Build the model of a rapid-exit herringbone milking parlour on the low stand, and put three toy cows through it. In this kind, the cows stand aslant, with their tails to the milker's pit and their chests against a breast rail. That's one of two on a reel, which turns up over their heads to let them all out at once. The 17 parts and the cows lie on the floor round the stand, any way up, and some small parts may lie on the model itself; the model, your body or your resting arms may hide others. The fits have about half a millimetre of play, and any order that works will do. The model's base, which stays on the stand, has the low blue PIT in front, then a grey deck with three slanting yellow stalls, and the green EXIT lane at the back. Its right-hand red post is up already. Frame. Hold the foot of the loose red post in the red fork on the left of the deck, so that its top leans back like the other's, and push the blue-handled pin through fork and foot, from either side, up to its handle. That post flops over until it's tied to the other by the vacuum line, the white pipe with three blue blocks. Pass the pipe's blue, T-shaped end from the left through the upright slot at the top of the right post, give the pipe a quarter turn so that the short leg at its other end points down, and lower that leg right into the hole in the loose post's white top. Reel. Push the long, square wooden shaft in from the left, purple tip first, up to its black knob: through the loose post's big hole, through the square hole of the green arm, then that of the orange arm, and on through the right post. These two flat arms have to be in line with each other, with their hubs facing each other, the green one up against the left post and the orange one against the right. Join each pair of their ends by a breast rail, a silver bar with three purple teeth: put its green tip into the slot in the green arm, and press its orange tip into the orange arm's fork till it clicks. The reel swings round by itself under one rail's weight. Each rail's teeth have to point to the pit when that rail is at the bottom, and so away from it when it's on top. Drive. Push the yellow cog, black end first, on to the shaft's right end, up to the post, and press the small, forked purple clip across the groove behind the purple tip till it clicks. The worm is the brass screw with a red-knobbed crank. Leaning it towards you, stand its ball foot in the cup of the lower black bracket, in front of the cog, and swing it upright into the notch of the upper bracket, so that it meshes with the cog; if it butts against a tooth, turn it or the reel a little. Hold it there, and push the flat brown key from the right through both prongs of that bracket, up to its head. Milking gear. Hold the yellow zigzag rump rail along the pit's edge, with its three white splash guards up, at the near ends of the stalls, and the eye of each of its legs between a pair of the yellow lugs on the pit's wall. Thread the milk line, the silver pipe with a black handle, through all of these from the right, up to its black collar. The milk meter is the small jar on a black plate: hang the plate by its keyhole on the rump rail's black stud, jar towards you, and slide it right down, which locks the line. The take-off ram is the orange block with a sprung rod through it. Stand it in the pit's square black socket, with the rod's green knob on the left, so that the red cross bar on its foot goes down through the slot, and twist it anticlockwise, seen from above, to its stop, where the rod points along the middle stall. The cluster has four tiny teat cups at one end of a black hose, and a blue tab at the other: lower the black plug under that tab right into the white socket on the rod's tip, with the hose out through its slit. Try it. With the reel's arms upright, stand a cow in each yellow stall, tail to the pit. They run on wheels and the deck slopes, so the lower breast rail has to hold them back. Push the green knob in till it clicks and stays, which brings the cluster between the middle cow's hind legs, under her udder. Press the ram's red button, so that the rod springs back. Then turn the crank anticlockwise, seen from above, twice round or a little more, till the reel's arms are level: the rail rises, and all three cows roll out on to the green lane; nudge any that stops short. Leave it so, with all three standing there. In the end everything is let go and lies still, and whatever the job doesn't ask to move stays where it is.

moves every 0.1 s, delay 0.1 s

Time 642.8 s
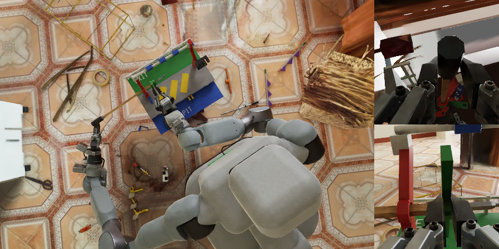C587 R457771311446515583584502554008e584780270 L397776273512480597515404478022e435733148

L504500503
L503500502
L503501502
L503501502
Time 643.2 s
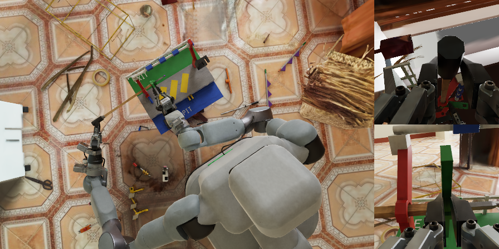C587 R457771311447515583584502554008e584780270 L397776273512480597515404478022e435733148

L503501502
L503501501
L503501501
L502501501
L502500501
L502500501
L502500501
L502500501
L502500501
L502500501
L506500504
L509500506
R499500498 L511501506
R498500496 L510501504
R497500495 L511501505
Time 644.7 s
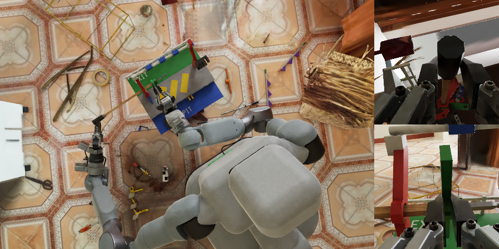C587 R458771312448515584585502553008e584780270 L398776274511480597515404478022e435733148

R496500495 L513501506
R495500494 L515501506
R494500493 L517501507499503499490
R494501492500497500500 L516501506499503499490
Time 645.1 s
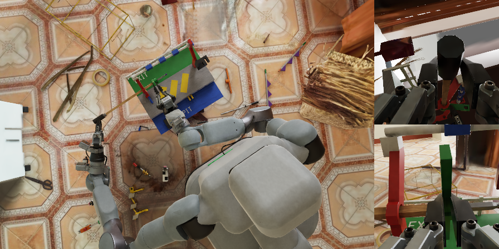C587 R459770313449515584586501552008e584780270 L399776276510480598516404479022e435733147

R493501491499496500500 L515501505500503499490
R492501490499496500500 L513501503501503499490
R491501490499496500500 L512501503
R491501490499497500500 L512501503e498498502
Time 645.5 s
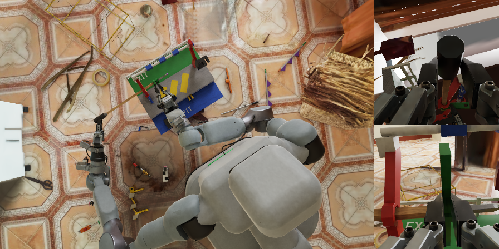C587 R460770314449515585586501552008e585780271 L399776276510480598516404479022e435733147

R491501490499497501500 L512501503e498498502
R491501489499496501500 L512501503
R491501489499496500500 L511501503
R491501489499496500500 L511501503
